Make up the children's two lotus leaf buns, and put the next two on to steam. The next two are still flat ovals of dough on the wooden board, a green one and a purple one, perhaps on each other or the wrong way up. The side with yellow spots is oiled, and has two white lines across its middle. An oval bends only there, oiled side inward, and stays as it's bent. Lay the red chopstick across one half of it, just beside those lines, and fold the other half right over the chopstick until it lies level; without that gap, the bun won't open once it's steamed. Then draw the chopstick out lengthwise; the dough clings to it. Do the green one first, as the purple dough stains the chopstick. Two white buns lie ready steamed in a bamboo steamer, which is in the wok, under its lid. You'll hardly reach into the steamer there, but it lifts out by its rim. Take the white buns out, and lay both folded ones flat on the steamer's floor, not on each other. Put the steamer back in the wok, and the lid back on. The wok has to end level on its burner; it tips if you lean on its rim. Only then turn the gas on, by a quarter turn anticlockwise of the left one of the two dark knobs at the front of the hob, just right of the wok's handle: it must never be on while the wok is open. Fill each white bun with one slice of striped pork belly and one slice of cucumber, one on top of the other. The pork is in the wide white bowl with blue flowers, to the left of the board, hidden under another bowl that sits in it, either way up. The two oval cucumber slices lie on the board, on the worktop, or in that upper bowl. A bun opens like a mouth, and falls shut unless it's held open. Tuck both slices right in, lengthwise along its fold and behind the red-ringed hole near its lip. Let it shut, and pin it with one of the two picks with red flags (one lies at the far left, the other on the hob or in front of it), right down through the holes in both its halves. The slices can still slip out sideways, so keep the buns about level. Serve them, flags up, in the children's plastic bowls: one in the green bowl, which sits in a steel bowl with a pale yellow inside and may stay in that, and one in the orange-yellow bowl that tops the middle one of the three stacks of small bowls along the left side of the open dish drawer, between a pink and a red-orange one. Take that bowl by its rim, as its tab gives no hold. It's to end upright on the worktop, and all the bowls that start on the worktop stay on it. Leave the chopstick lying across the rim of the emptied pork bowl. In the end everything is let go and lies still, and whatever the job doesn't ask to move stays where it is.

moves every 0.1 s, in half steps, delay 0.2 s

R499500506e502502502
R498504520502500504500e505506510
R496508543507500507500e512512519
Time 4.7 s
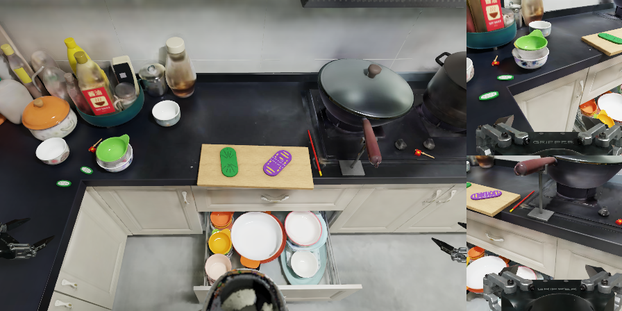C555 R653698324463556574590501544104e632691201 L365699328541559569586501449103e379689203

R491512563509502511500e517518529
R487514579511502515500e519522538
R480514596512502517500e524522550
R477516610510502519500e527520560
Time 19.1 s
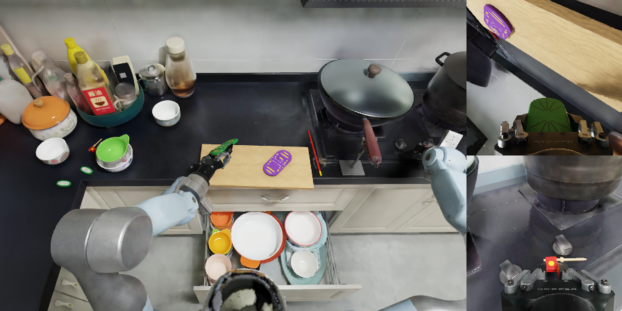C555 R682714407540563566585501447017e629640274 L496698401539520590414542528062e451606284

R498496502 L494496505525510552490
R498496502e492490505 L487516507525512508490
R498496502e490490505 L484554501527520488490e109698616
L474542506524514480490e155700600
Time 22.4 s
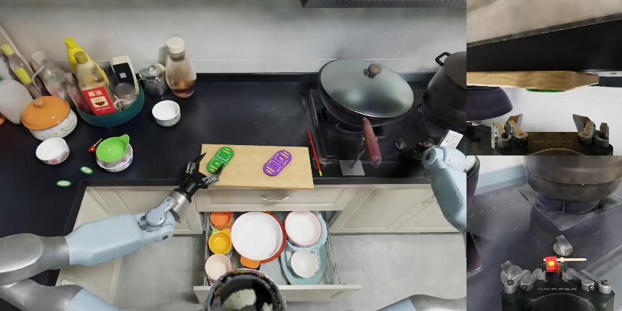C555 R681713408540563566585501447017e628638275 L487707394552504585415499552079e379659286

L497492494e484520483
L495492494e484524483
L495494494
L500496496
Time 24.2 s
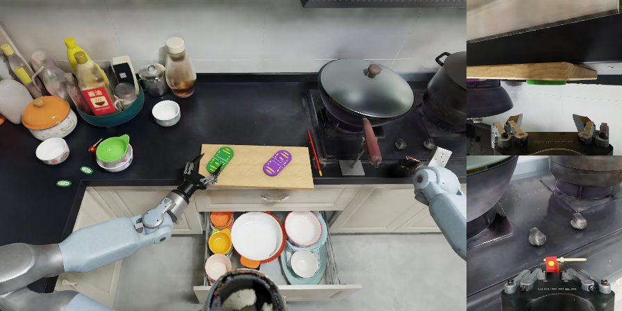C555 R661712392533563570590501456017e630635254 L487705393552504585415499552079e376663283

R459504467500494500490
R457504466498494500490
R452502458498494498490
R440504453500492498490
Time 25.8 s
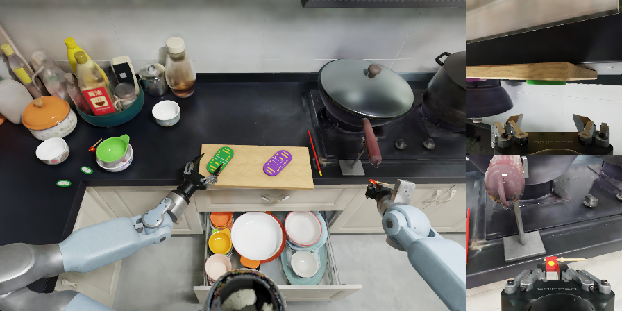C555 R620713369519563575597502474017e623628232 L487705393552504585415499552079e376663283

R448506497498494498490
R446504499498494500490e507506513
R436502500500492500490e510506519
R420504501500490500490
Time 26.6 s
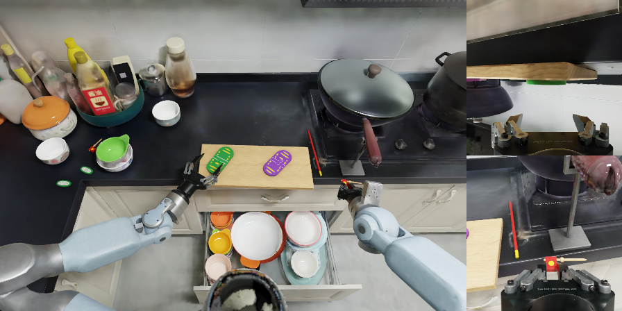C555 R596713369512563577599502483017e624628238 L487705393552504585415499552079e376663283

R448504499498494500490e510508527
R450504500498494500490e511510531
R434504504500492500490
R422504505500490500490
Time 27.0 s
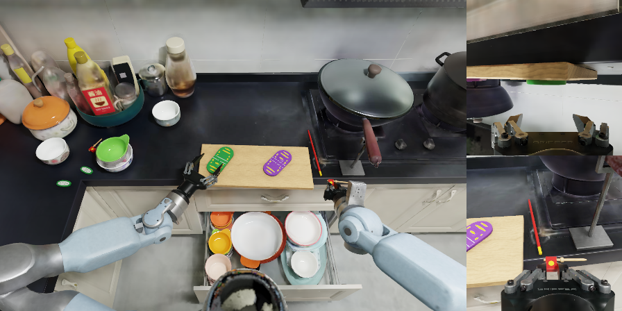C555 R584713370508563577599502488017e623627244 L487705393552504585415499552079e376663283

R448504503498492498490
R453504510498494498490e500502542
R441504517500494500490e497502558
R428502522500490500490
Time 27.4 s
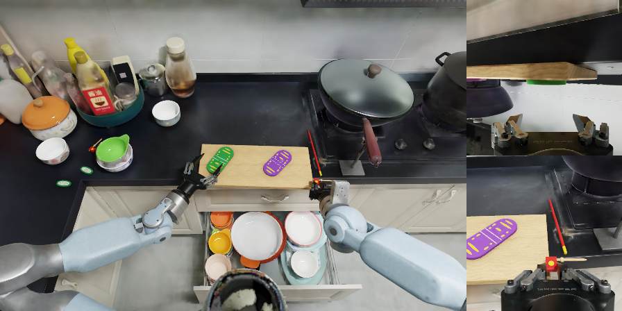C555 R572713371505563577600501493017e621625253 L487705393552504585415499552079e376663283

R453502514500492498490
R456500524500494500490e492502549
R447504535498494500490e489506563
R437502542500492500490
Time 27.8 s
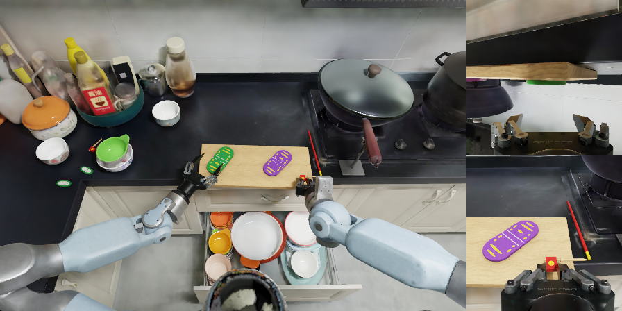C555 R559713376500563577600501499017e618623264 L487705393552504585415499552079e376663283

R458500528500494500490
R460502530500494500490
R451502540500492500490e487512557
R442502547500492500490e486518567
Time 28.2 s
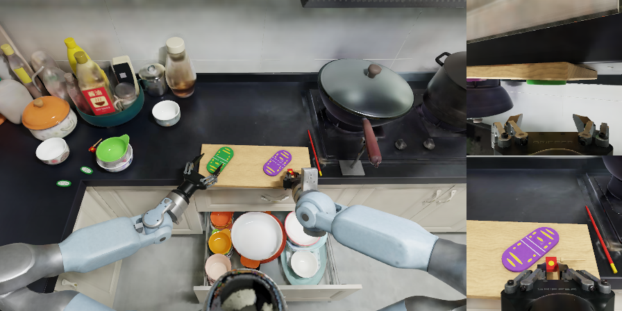C555 R551713382497563578600501503017e615623274 L487705393552504585415499552079e376663283

R463502531
R463500531500494500490
R453502540498492500490e482514550
R444502549500492500490e479520560
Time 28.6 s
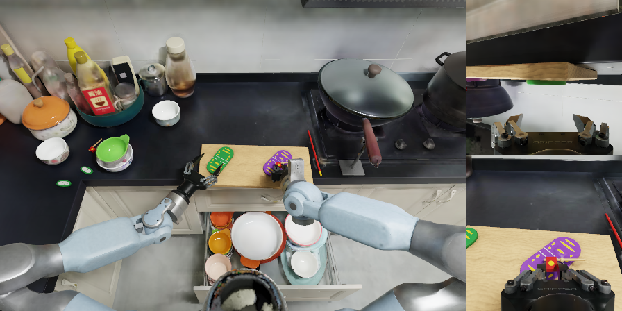C555 R542713389493563577600501508017e611625284 L487705393552504585415499552079e376663283

R463500535
R463502531500494500490
R453500540500492500490
R444500547500492500490e475524554
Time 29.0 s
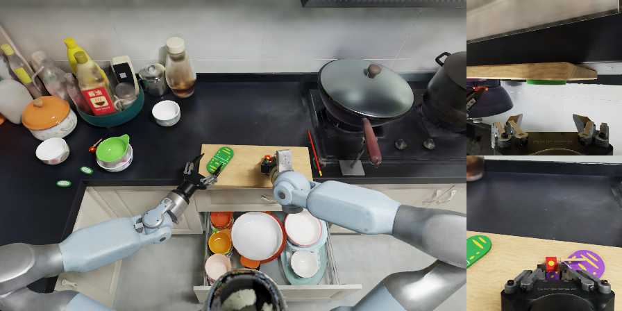C555 R532713397489563577599501513017e607627293 L487705393552504585415499552079e376663283

R463500533e492530543
R465506533498496500490
R453510540500492498490
R448508545500492500490
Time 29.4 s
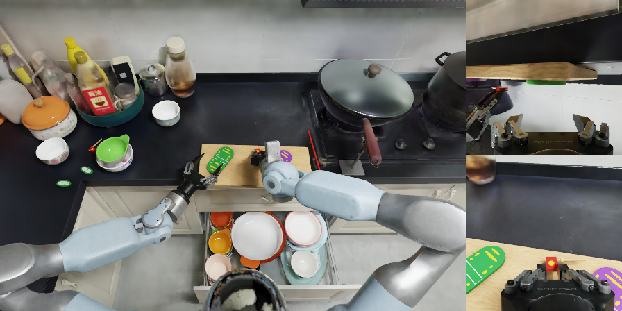C555 R523714404486564576599501517017e602630301 L487705393552504585415499552079e376663283

R472522527e491532537
R491532511e507538530
R500534500
R500518500
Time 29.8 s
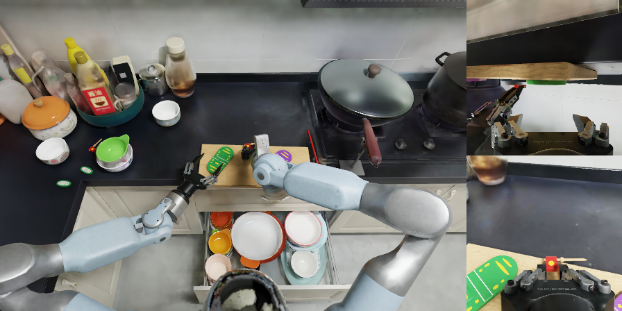C555 R516717410483563576598501520017e598633307 L487705393552504585415499552079e376663283

R500504500502500500520
R500504500500500500520
R502504498500500498517
R502504498500500498505
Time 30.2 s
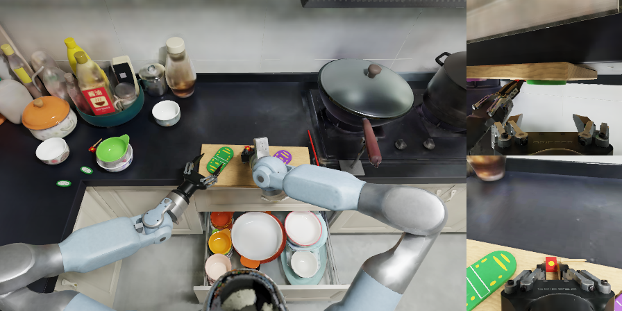C555 R516719410483563576598502520031e598636309 L487705393552504585415499552079e376663283

Re506508503
Re506508503
hold
R506482481
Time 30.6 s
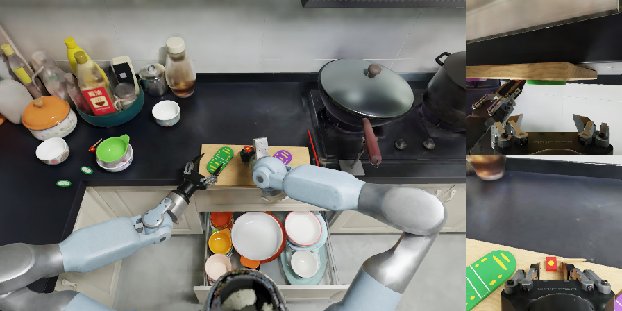C555 R516719410484563576598501520036e599636308 L487705393552504585415499552079e376663283

R509462463
R505438465
R502432474
R503456490e519502486
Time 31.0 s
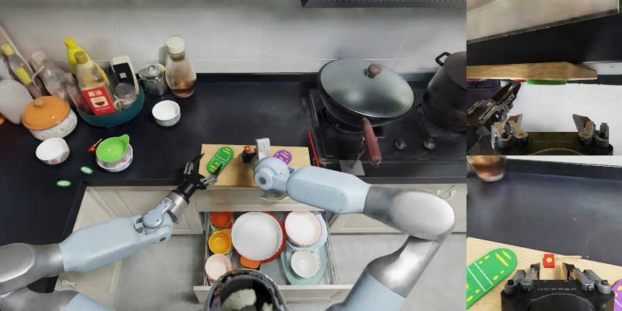C555 R517713405484564575598501520036e601635306 L487705393552504585415499552079e376663283

R500484498e514510499
R500506498
hold
hold
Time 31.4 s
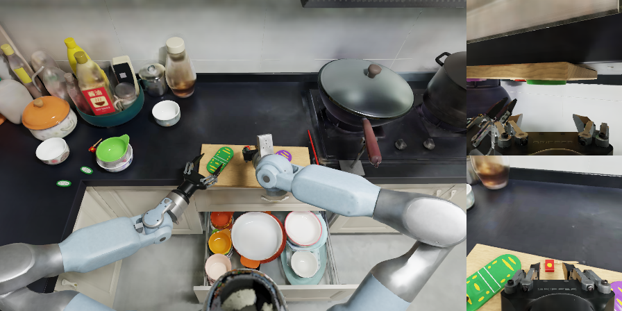C555 R518707404484563576598501520036e604634303 L487705393552504585415499552079e376663282

hold
R517476507502502500535 L494500480492500505460
R533452513504506502535 L489498461483498510460
R544434518506508501525 L488488453481498512460
R525458512502506502507 L495488470491500507473
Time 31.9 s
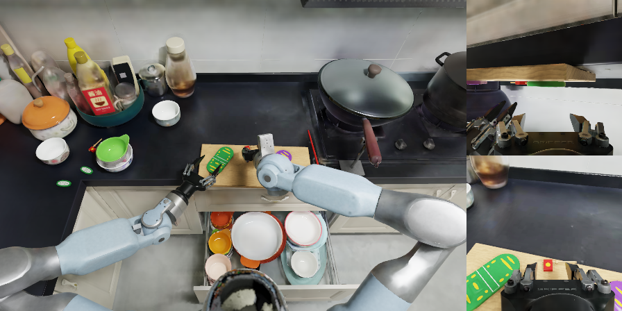C555 R521704405485562577598501519063e605633302 L485706389551512585414499551051e375663278

R525458512502506502500e520512494 L494488472492500505485
R533450513504506500500e523514490 L487500461483498510493
R542436518506508501500 L488488453483498512500
R525460512 L494484472493500507500
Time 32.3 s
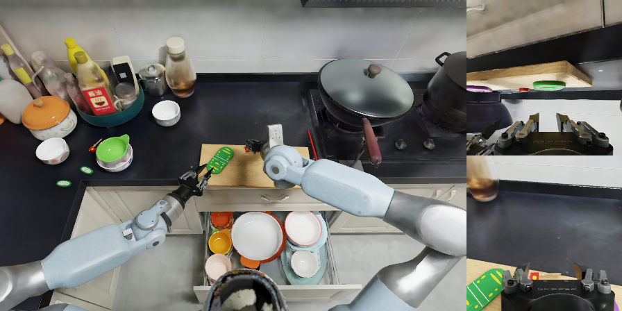C555 R528693408488561579599501514070e609633298 L482706380549527583414499551026e371664268

R525458512504504502500 L494486474493500507500
R533450513504506500500 L487496463483498510500
R544434518506508501500e517504486 L486486455483498512500
R525458512e514510495 L492486475493498507500
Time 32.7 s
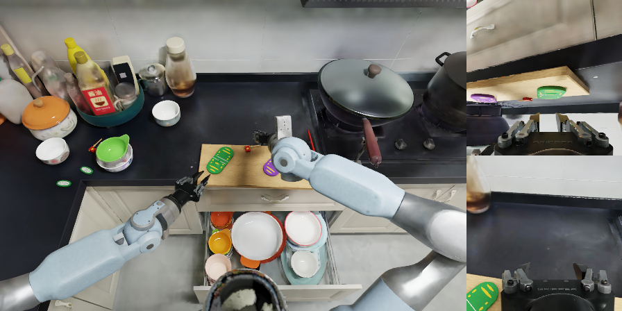C555 R533686410491559580599500511070e611634296 L480706374546537581414499550026e370666263

R527462512502506502500 L499488494488486477500
R535454513502506500500 L500498500474474452500
R544434518506508501500 L498500502467472447500
R527456512504506502500 L498500502481484471500
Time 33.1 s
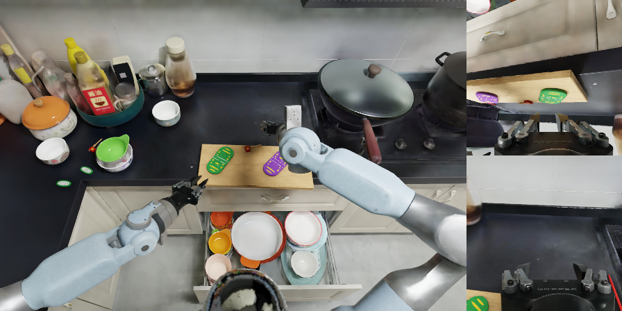C555 R539677412494557582600500507070e613634294 L479704371545541580411518541026e369667260

R531466513504504502500 L496500504483482469500
R546462518504506502500 L498502502472474452500
R558450523506510501500 L498502500467470447500
R562458525506510499500 L496500502469470448500
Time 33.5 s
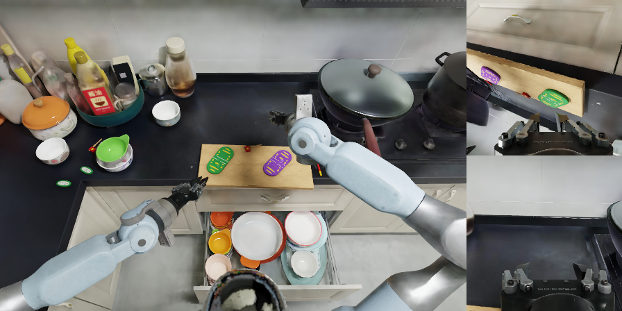C555 R548667416497554584600501503070e615633291 L480704371545542579419556516026e369668260

R569470526506508499500 L498502502469470446500
R573478526504508502500 L500502502469470446500
R573488526504508502500 L500502500469470446500
R573492528504508502500 L500500500469470446500
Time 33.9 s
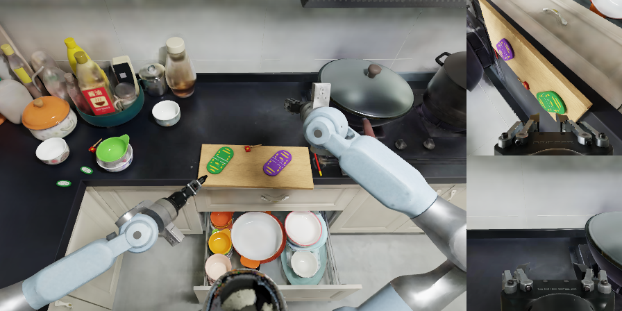C555 R559661420501551586600501498070e617635289 L479704372544543579443581488026e368670261

R573500528504508502500 L500500500469472446500
R546504516502506500500e503494488 L498500500481484470500
R546506516502506500500e499490486 L496502502481484470500
R556496521504506500500 L498502502472474452500
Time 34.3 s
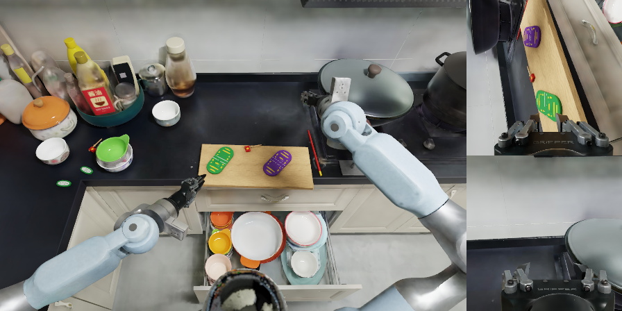C555 R572661425505549587600502493070e620637288 L479703371544543579477590464026e368671261

R576498525504510502500 L496502502469470446500
R550502516502506502500 L498502500483484471500
R546506516502504500500 L498502500481482471500e502492500
R558502523504506500500e499490490 L500502500472474454500e502490502
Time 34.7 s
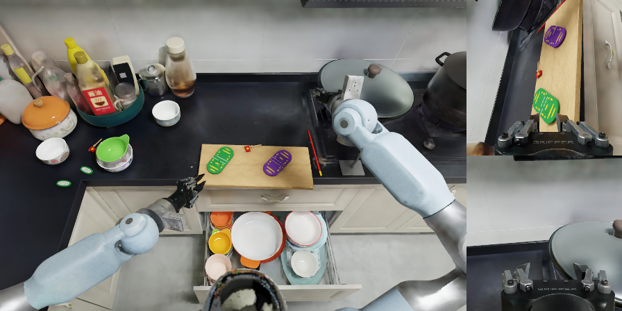C555 R582660428509546588599503489070e621637286 L478703372545543578512584447026e368673261

R577506527502510502500e497490490 L500500502469472448500
R550498516502506500500 L498502500481484470500
R546494516504504500500 L496502502483482469500
R558498521504506502500 L498502502472474454500
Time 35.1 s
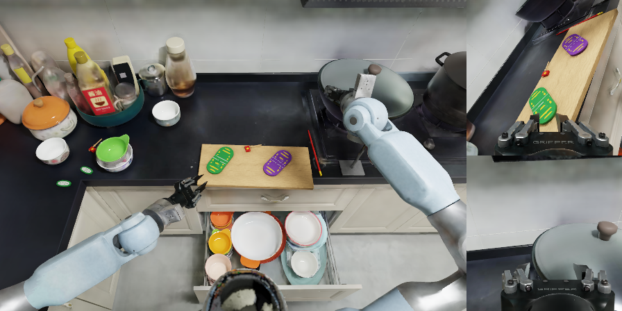C555 R593660433512545589599503485070e621637285 L479703372545544577544564438026e368672261

R578504525504510502500e498498498 L500502500467472449500
R550506516502506500500e494488497 L500500502483484469500
R548498516502506500500 L498500502483482469500
R556494523504506500500 L498502500472474454500e502488498
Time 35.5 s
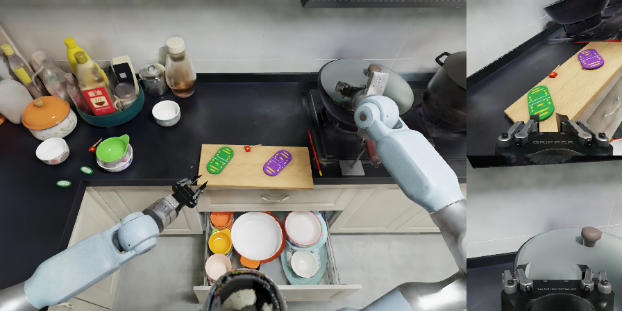C555 R604661437516543589598503481070e622637285 L478704372546544577570535438026e368673261

R577500527506508499500 L500500500469472446500e502488498
R550506516502506502500 L498500502483482471500
R551504514502506502500e492494503 L496532496494494495500
R558500521504506500500e489492507 L497560488496498500500
